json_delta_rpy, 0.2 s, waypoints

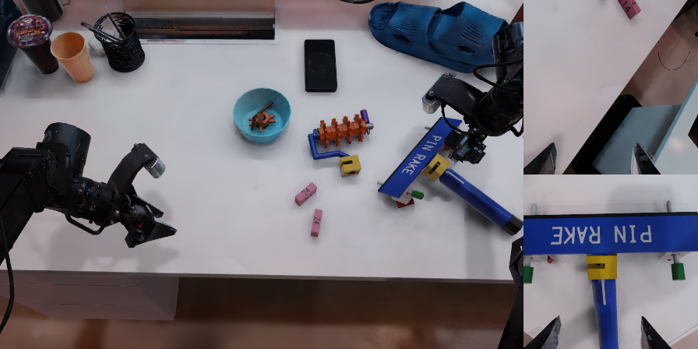R 447 -306 144, 9 10 -99, 78 -62 1, 53. L 285 189 145, 7 -67 -74, -66 -58 47, 49. Camera 17 -3 843, 46 5 -89, 5 -100 -3

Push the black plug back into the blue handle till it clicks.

{"right": {"position": {"x": -4.0, "y": -0.1, "z": -2.1}, "rotation": {"roll": -0.1, "pitch": 1.2, "yaw": 0.2}, "grip": 0.62}, "left": {"position": {"x": -0.1, "y": 0.0, "z": 0.1}, "grip": 0.57}}
